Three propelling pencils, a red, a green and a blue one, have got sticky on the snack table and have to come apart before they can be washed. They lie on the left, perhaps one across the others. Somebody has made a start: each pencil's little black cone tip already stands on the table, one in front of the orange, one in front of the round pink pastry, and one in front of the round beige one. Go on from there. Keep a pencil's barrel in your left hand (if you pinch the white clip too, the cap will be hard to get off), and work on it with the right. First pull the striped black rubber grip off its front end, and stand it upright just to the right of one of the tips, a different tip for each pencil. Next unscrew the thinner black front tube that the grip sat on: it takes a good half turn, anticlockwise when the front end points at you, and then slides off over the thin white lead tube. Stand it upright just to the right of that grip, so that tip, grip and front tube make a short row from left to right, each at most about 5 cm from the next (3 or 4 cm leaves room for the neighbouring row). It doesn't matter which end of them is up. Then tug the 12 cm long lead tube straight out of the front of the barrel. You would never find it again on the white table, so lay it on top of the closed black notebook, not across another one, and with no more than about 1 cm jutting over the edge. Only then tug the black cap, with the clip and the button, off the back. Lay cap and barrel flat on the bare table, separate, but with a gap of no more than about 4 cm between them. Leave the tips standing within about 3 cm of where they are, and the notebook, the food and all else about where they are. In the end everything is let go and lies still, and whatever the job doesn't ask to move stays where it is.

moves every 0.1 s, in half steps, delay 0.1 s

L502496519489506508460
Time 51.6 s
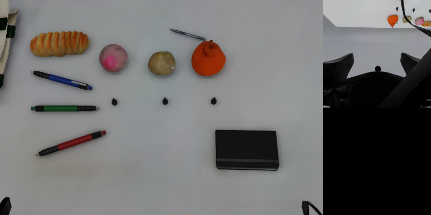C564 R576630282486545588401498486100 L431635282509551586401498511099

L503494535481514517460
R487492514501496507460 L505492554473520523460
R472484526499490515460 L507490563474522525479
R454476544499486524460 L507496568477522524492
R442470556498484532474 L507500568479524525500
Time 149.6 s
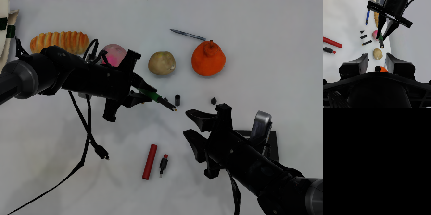C564 R512664324442543569511420559037 L493674344567572518460555427014

R498490499 L520500485500508500490
R500496500 L521500484500508500490
L521500484500508500490
L518500486500508500490
L513500491
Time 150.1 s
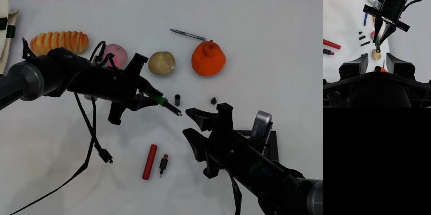C564 R512662324442541570512419558037 L496674342568572516458555428014

L507500495
L507500495
L507500495
L507500495
L506500496
L506500496
L504500497
hold
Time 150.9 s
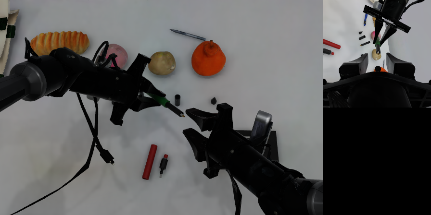C564 R512662324442541570512419558037 L497674341568571515457556429014

hold
hold
hold
R486506515
R472512531
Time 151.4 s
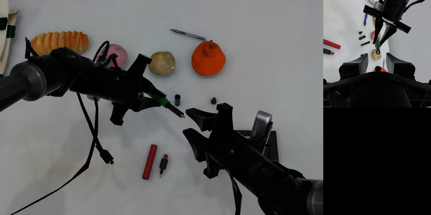C564 R512662324442542570512419558037 L498673341568572514457556429014

R462518542
R459520547
R470516539
R479512530
R489506517
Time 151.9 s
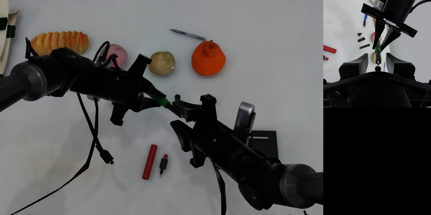C564 R505666330442542570511419558037 L497674341568572514456556429014

R493502510
R497500507499502502462
R497498507499502502462
R497498507499502502477
R496500505499500502490
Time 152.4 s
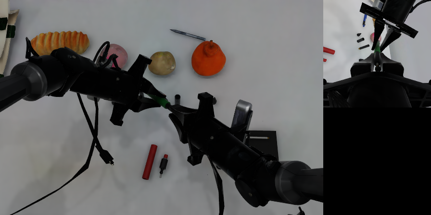C564 R505667331442542570511419558010 L497674341568572514456555429014

R497500505499500502490
R497500505499502502490
R498500504526484468490
R499500502553466437490
R500500500571450412490
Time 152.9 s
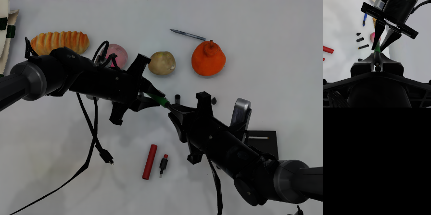C564 R504667332442542570503415553010 L497674342568572515456556429014

R500500500579446405490 L502500496
R500500500581444402490 L502500496
R501498498584444401490 L502500496
R503498499584442401490 L503500495
R503498499585442399490 L503500495
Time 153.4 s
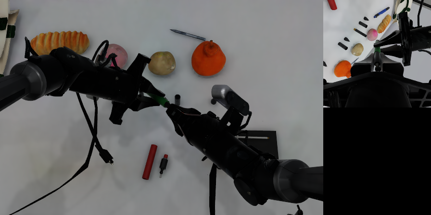C564 R504666332442542570437422495010 L497674342568572515456556430014

R503500499584442401490 L503500495
R501498498584444401490 L503500495
R501498498584444401490 L503500495
R501498498584442401490 L503500495
R504498497584442401490 L502500496
